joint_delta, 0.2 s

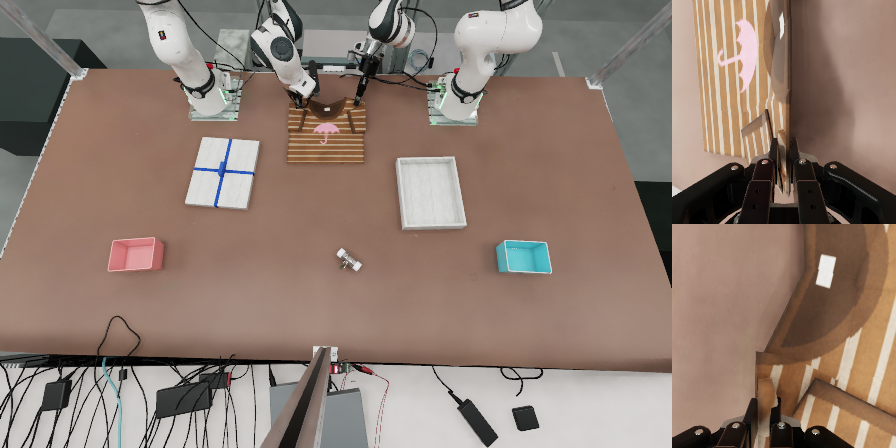R joints 110 5 -25 -154 43 151 -56, 6 -139 54, -31 2 -95, 94 19 -30, 14. L joints -3 -42 -111 -156 29 169 -48, 7 101 50, 62 -30 -72, -74 7 -67, 13. Camera 872 33 1034, -31 -1 -95, -2 100 0

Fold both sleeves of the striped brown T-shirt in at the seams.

R493503503504503496497487 L495502503495499502501487
